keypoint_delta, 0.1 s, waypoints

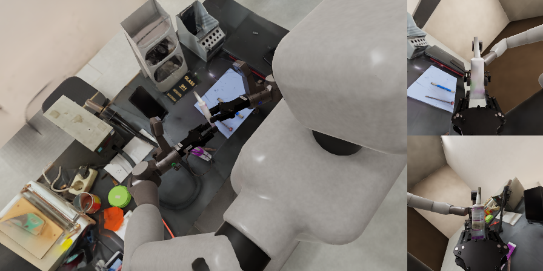R 20 893 350, -88 -11 -47, -41 68 61, 36. L 20 919 323, 79 -3 61, 42 -68 -59, 40. Camera 1112, 0 95 31, 100 0 0

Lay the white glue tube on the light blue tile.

R500500500494510508507490490 L501499500507489489492513510
